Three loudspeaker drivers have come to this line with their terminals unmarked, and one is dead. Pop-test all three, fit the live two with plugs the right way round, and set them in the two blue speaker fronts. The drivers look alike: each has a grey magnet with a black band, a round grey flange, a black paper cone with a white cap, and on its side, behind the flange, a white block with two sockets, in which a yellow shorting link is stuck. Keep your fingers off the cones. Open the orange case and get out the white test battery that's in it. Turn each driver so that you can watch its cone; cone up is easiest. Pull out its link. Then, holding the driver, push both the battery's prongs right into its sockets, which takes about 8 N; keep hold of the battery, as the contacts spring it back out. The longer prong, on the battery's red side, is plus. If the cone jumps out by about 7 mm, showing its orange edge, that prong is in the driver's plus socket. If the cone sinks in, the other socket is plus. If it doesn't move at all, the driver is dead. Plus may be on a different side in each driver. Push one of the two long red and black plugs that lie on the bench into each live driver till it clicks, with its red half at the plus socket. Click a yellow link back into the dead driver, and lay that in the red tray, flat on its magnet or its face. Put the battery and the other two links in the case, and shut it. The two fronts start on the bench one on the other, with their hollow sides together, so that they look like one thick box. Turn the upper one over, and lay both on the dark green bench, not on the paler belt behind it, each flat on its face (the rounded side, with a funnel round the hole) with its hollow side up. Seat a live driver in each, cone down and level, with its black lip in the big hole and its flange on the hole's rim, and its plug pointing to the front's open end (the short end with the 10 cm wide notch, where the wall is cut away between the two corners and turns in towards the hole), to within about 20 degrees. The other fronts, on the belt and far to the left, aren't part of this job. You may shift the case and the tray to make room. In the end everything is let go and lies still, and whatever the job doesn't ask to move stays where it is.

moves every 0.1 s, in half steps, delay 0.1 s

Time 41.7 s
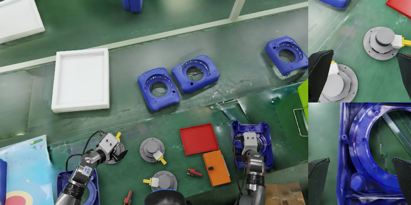C565 R598768319501585553600496505065e585722256 L467737313555564554571499430068e431703247

R483476477487462488500
R483476477487462486493
R483478477488462484493
R480480480488460484492
R478480480488460484495
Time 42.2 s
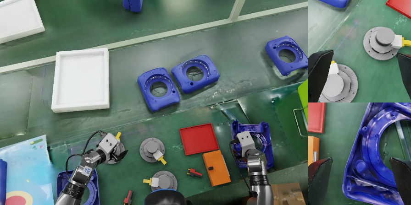C565 R593762314495590544593488536057e588714254 L467737313555564554571499430068e431703247

R476482479488460484493
R474482483488460484495
R472488482488462484494
R474490483488462484500
R472496482490462483493
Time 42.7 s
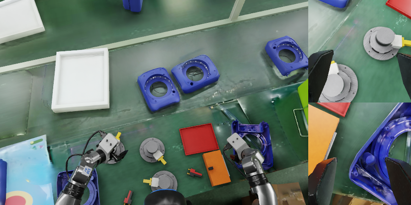C565 R587759310493594533577484561048e589708254 L467737313555564554571499430068e431703247

R471498484490460483495
R469502484490460483493
R471504486490462483495
R471510484488462482494
R471512484488462482500
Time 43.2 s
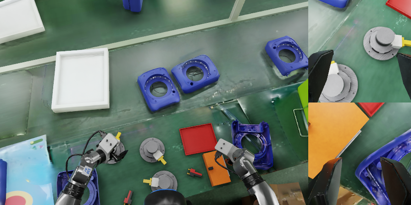C565 R579760306495597522553484583038e588705255 L467737313555564554571499430068e431703247

R469516484488462482500
R467520483490460483500
R467522483490460483500
R469522484490460483500
R469520486490462483500
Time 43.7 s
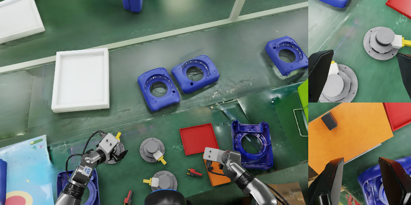C565 R571764301503599512519488597036e587706258 L467737313555564554571499430068e431703247

R471518486490464485500
R482510491493476488500
R486508492494478490500
R485506494494478490500
R482506497496476491500
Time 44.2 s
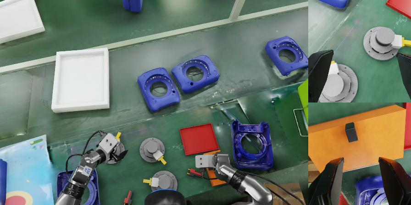C565 R566767298509599505499495600036e586708262 L467737313555564554571499430068e431703247

R488504499498484493500
R488502499498486493500
R486500498498484493500
R484500498498482493500
R486500496498480493500
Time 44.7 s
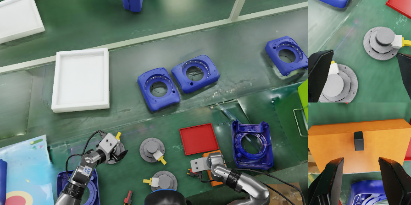C565 R563768296514599503484500599036e584709264 L467737313555564554571499430068e431703247

R488500499499486496500
R493500502501492498500
R494500507
R496498509
R497498510
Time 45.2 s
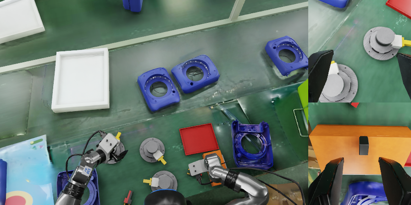C565 R562768295516599501477503597036e583709265 L467737313555564554571499430068e431703247

R498498508
R498498508
R498498506
hold
hold
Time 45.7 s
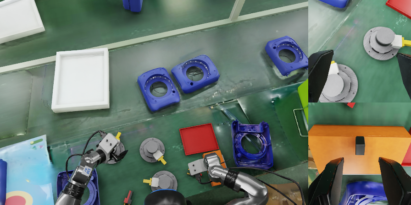C565 R561768296516599503477501597036e583709265 L467737313555564554571499430068e431703247

hold
hold
R502516499
R502528499
R504534501
R504530501
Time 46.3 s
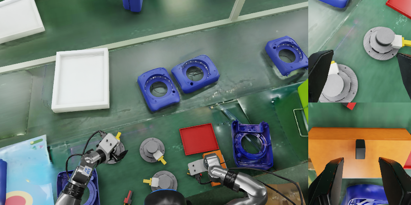C565 R561771296516599502477501597036e583711265 L467737313555564554571499430068e431703247

R504524499
R504520499
R504518499
R504518499
R504518499
